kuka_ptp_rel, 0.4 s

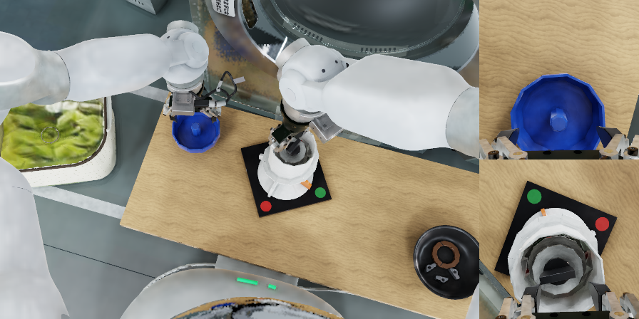R joints 48 86 -106 82 -50 46 -8, 474 18 324, 1 4 -100, -80 60 1, 50. L joints -25 -54 95 -72 20 -30 46, 516 242 209, 0 0 -100, -24 97 0, 82. Camera 105 22 1264, 31 8 -95, 26 -97 0

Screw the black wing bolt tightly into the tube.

R: PTP_REL {A1 2.24, A2 3.18, A3 -4.32, A4 -0.17, A5 -40.12, A6 -17.15, A7 29.94}
R: GRIP(49.7)
L: GRIP(83.1)
